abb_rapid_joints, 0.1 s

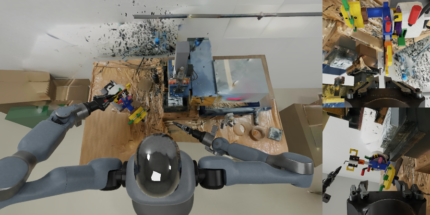R joints -49 -1 -37 130 121 6 -33, 290 -88 211, 49 86 -15, 13 -25 -96, 61. L joints 50 51 7 -126 76 19 -33, 409 250 362, 61 -61 -51, 73 68 5, 12. Camera -16 -15 1283, 36 1 -93, -1 -100 -1
T_ROB_R: MoveAbsJ [-49.4,-1.1,-37.5,129.8,121.0,5.7,-32.6], vmax, fine, tool0;
T_ROB_R: g_MoveTo 60.7;
T_ROB_L: MoveAbsJ [50.4,50.6,6.6,-126.3,76.3,18.7,-32.7], vmax, fine, tool0;
T_ROB_L: g_MoveTo 12.0;

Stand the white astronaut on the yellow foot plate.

T_ROB_R: MoveAbsJ [-50.2,-2.4,-38.3,129.7,120.8,7.4,-34.1], vmax, fine, tool0;
T_ROB_R: g_MoveTo 61.9;
T_ROB_L: g_MoveTo 12.2;
